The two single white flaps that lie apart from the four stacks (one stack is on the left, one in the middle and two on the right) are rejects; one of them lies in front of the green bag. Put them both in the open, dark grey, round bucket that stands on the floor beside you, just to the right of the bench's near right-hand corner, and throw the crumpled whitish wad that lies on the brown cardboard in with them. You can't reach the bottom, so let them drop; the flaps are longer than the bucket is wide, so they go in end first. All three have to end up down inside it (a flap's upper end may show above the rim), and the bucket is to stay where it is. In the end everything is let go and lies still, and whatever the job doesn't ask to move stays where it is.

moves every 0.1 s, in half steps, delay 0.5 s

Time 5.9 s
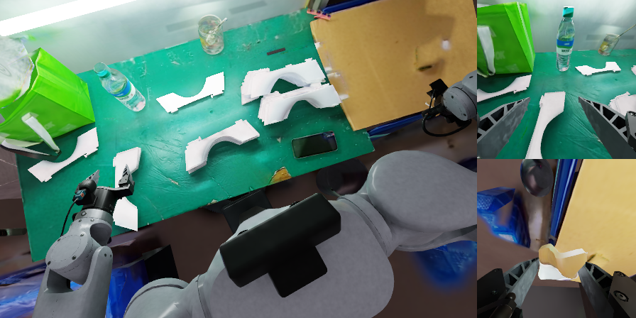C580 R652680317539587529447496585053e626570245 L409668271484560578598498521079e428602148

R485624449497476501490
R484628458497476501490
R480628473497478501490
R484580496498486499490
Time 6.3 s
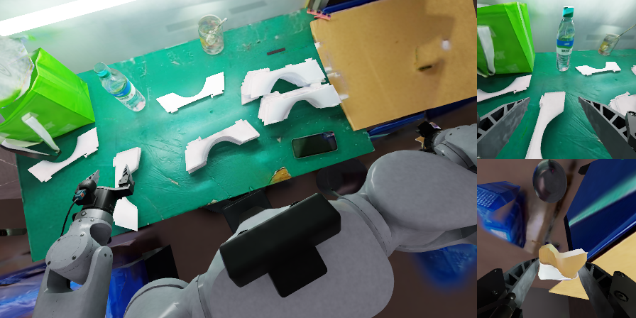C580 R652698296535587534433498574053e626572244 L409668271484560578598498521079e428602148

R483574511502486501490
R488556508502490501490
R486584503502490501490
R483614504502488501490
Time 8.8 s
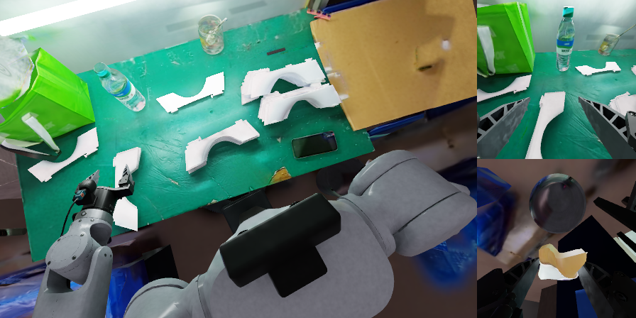C580 R647771283524589540414500551052e609640248 L409668271484560578598498521079e428602148

R500500500500500500527
R500500500500500500523
R500500500500500500505
hold
hold
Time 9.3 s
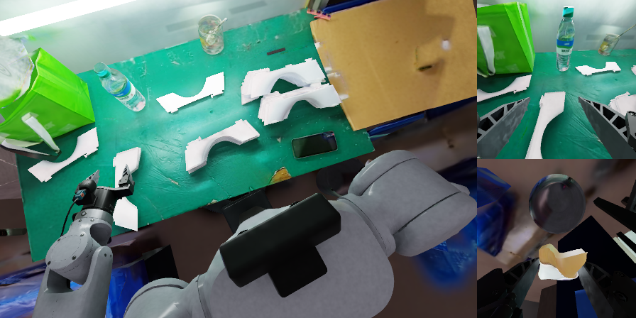C580 R647771283524589540414500551055e608640248 L409668271484560578598498521079e428602148

hold
hold
hold
R500480500
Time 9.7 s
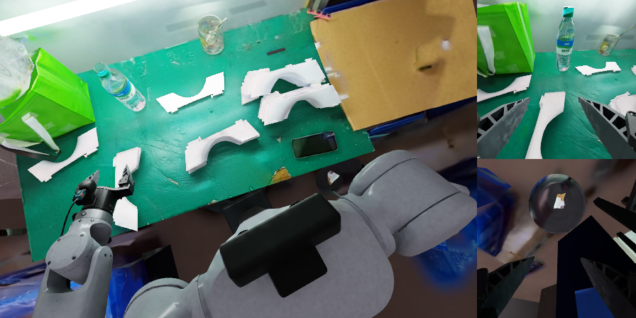C580 R647771283524589540414500551078e608640248 L409668271484560578598498521079e428602148

R500462500
R508426501500498500496 Le515522495
R510404502499498502500 Le517526494
R509380504496500505494
R507366503495500509500
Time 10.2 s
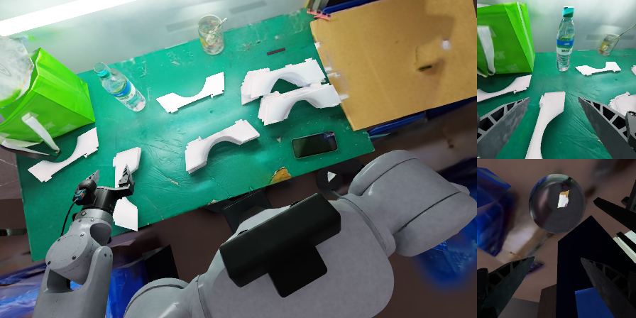C580 R645771283524589540414500551078e611636248 L409668271484560578598498521079e429603147

R502360507494500510495
R505374504492500510500
R495420496491496507500 Le511516498
R492436486490498509500 Le512518496
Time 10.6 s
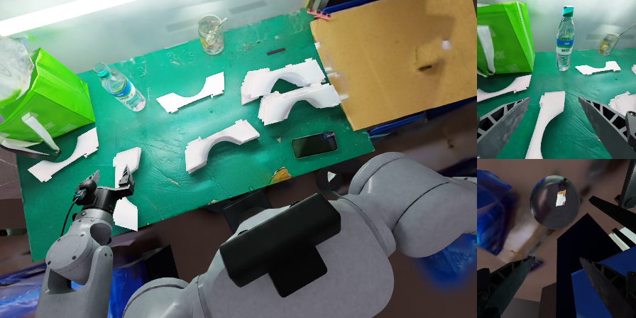C580 R646754284522589539416497554073e621619251 L409668271484560578598498521079e430605147

R488440493490500509500
R486410497489504513500e505400442
R477382504488510519495e500382406
R480366514491516518495
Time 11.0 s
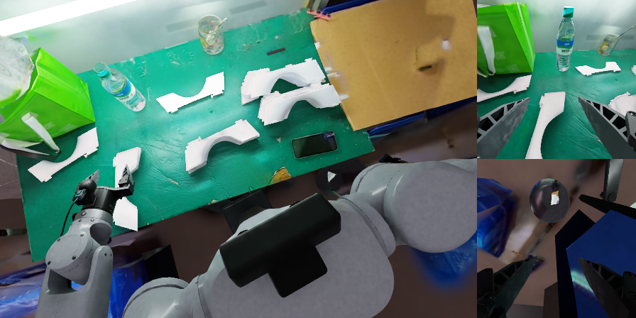C580 R645731287516591538417491556069e627594261 L409669271485561578598498521079e431606147

R456378526490514520494
R439388530488514519500
R422400536488512519500
R410410539488510519500
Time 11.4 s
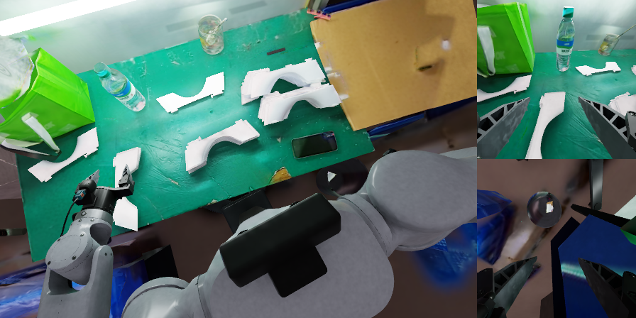C580 R639715288505595530420486558067e626578260 L409668271484560578598498521079e432608147

R398424538487510517495 Le507510498
R391434540488510515495 Le507510498
R382444539487508517494
R382448539486506514500
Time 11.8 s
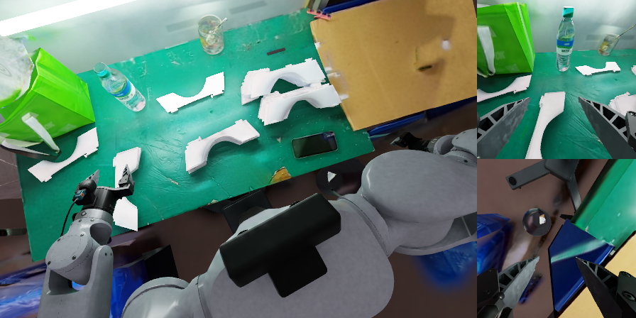C580 R626693294493597522429480568061e623561248 L409668271484560578598498521079e432608146

R379456537486506514495
R372462539488506515500
R369468535487504512500
R366470537487504512500
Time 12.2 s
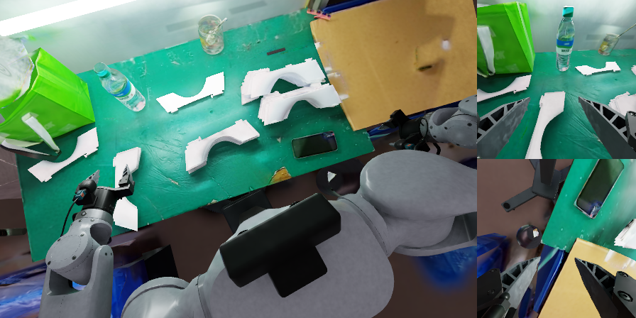C580 R605679301483598513439479576056e620556246 L409668271484560578598498521079e433609146

R362474535488502515495 L483506494498496499500
R362476535488502515495 L466510487495490496500
R361480534489504513500 L436518476492482493500
R358482536489504513500 L415520472490478492500
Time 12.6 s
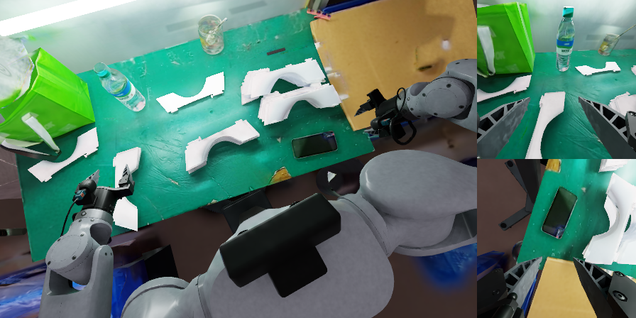C580 R581671308476597504446483582051e621559253 L409668271484560578598498521079e433609146

R356486530486502514500 L392528463488472491500
R355488532488502515500 L379530462486470491500
R352494529489502513500 L374532465485468490500
R353498527489502513500 L373530469484468492500
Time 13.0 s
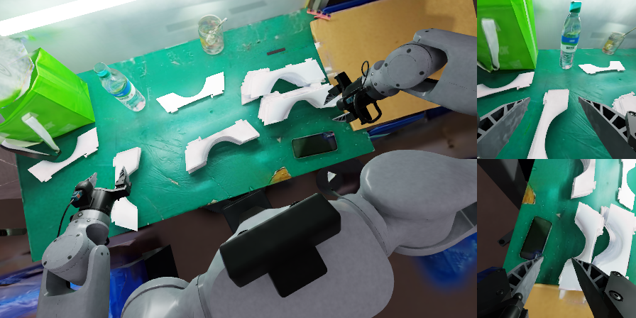C580 R556666315469595497452487587047e623571268 L403671269482564575596495527079e432610147

R351506526488500515500 L374530476484468492500
R354512528489500513500 L373530479485468490500
R356522524489502511500 L373528490483468489500
R358528523489502511500 L404530510485476490500
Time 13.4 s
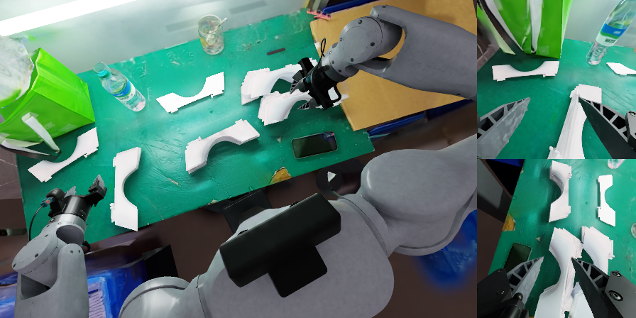C580 R530665322463592491457492590047e617590287 L380678261473573563587491548079e428610151

R411518509493498508500 L416508502487482499500
R415526510493498506500 L414500480486480503500
R444520511 L431500506489482500500
R419530510494500504500 L424508537488474493500e503636581
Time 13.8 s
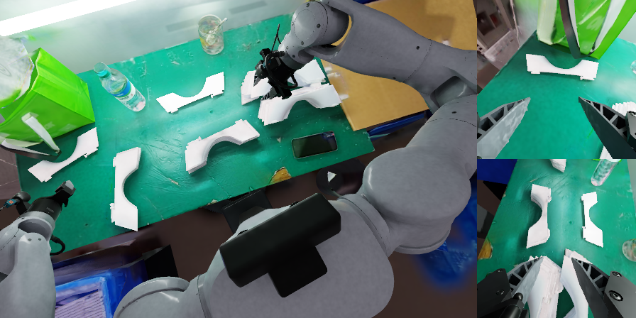C580 R503668329456589485460495591047e602607302 L357686256468582547573489568079e417607161

R402542522495502507500 L427504566493470491500
R383556521493500508500 L428498571493472491500e487568641
R398552515493500506500e400520515 L455492566498480493500
R412544511496500505500e411512509 L468490544497486497500
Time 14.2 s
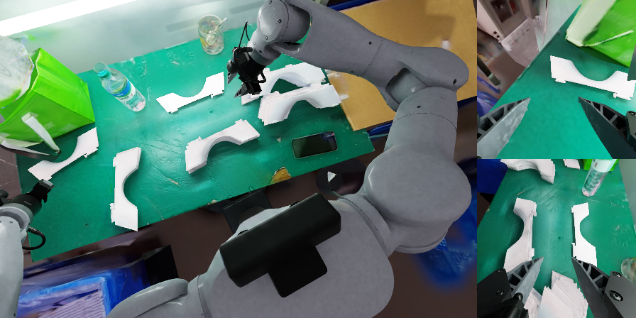C580 R487673332453586481460498592047e586616309 L341689253464587533563497577079e407604176

R439532509 L485496522498494499500
R455524506497500503500 L496498511e493484508
R476512501 Le491482495
R488504498 L495496492
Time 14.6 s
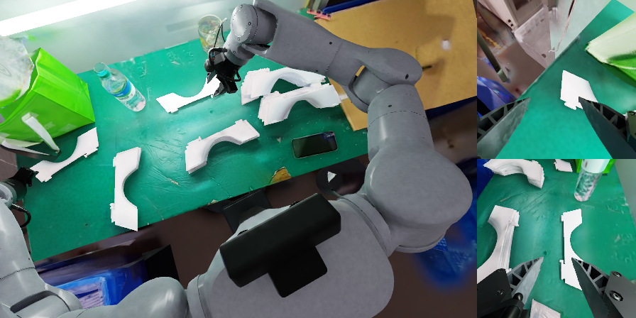C580 R469683337449583479462499592047e570621312 L329690263464591520548499588079e407620193

R495498496 L497496497
R497498497 L496498499
R497498497 L497498497
R497498497
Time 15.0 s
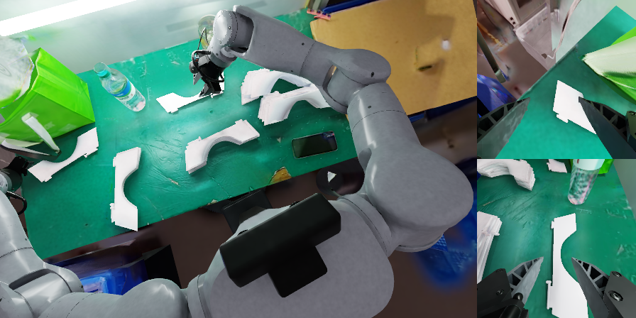C580 R460688339447582478462500592047e559622313 L328691266464592519546500589079e406620201

R497498497
L497498497
L497500497
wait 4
L495510502503500497500
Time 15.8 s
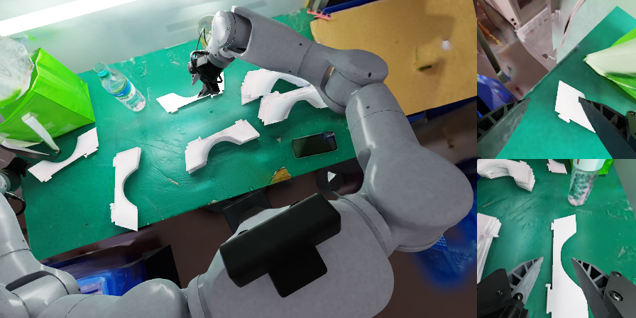C580 R460687339447582478462500592047e559622313 L327690266464591519546500589079e405619201

L490520505506502496500
L490528515509504493500
L493532525512504492500
L502526533508500495500
L511518538505498498500
R494514498 L520514538502500501500e501500513
R491530495 L523512528497500503500e500500500
R489544489 L520510510491504507500
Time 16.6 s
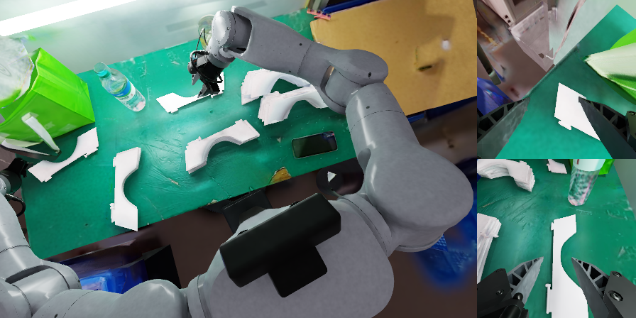C580 R460687339447582478462500592047e558622313 L325695269468591526548492587079e405619205

R490548488 L518510505491504507500
R489544489 L515514495492504505500
R490538492 L512510496494504504500
R494528493 L507508492
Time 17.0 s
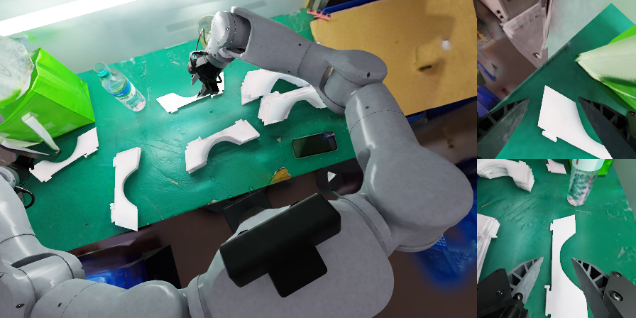C580 R458689339447582478462500592047e557623312 L328699275468591526547491588079e406620209

R496522494 L505506493497502503500
R499514497500500500460 L502504494497500501460
R501508498500500500460 L501502498500500500460e496490499
R502504501500500500467 L500502500500500500460e496490499
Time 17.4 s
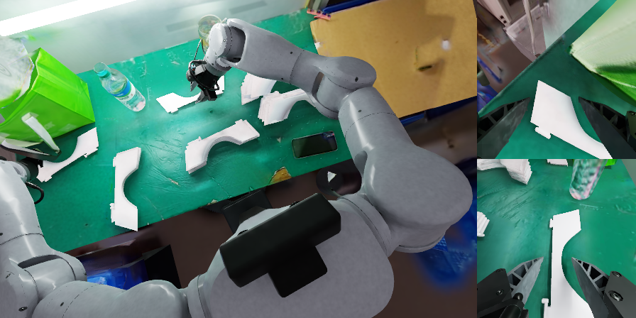C580 R456697337447582478462500592047e554626311 L331700275465591522549498587079e406621207

R502502501501500498483 L501502498497502501460
R502502501501500498483 L501502498498500499460
R502502501500500500483
hold
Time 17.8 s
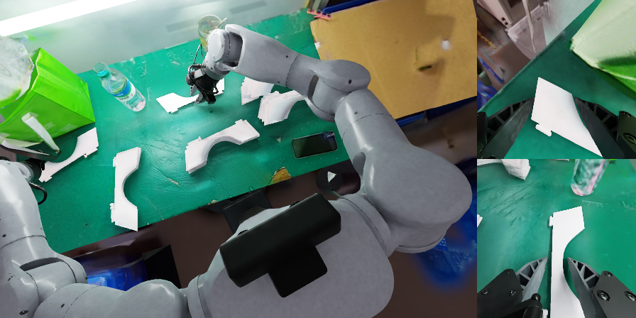C580 R455700336447582478462500592017e552627310 L331701275464591522550499587065e406621206

hold
hold
hold
hold
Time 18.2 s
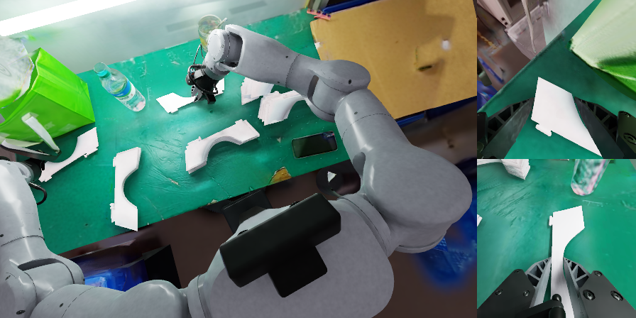C580 R455700336447582478462500592017e552627310 L331701275464591521550499587065e406620206

hold
R503482499 L494494487
R506464496 L488488476
R514428492503496499490 L479480455
R521404491504494500490 L474476445
R539386483508490501490 L477474420499504502490
R557382475509488499490 L486472407497506501490
R577390467511484498490 L513460394496510500490
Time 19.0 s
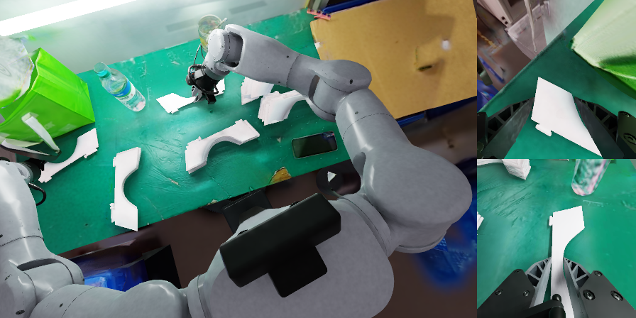C580 R456698336447582478462501592017e555626311 L331700272464591520550500587065e405618204

R586398464513482499490 L538446390496512499490
R601420459514482497490e602440492 L567432408497516497490
R611434457514484497490e607438479 L585424430497516497490
R624458455512484496490 L605424461498518495490
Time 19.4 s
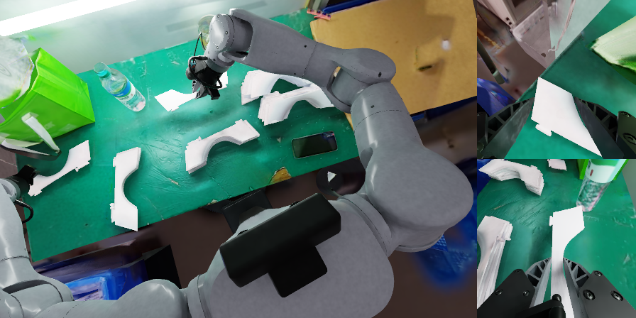C580 R463678330450583477456498590017e566619313 L327696258465592520552501585065e404611193

R629472455511486498490 L614428482498520493490
R633492454511490500490 L622436510503520493490
R635504455509492499490 L622444527505518493490
R637518456508494497490 L624452545505520493490
